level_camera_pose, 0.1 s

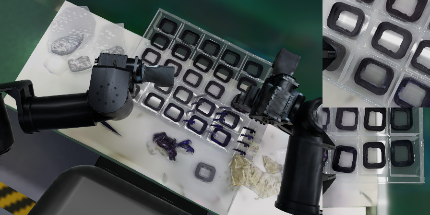R 236 800 158, -2 99 11, 88 7 -46, 39. L -95 842 219, 0 100 0, -6 0 -100, 0. Camera 859, 0 98 19, 100 0 0
R559700290498599511588507454039 L476710305500600500494500400000

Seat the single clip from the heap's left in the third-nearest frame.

R559700291499600507587504451033
